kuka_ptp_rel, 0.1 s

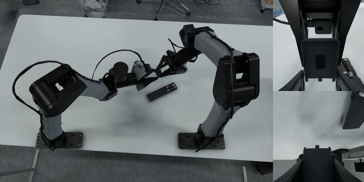R joints 11 110 77 -66 -45 79, 293 -134 99, -23 68 -70, -95 -32 0, 37. L joints -48 116 46 54 22 5, 284 -103 88, 31 -92 -25, -95 -33 1, 39. Camera -50 -30 817, 33 0 -94, 1 -100 0

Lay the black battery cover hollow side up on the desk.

R: PTP_REL {A1 -0.06, A2 0.13, A3 0.13, A4 -0.10, A5 0.02, A6 -0.12}
R: GRIP(20.2)
L: PTP_REL {A1 0.13, A2 -0.01, A3 0.00, A4 0.01, A5 0.20, A6 0.20}
L: GRIP(30.4)
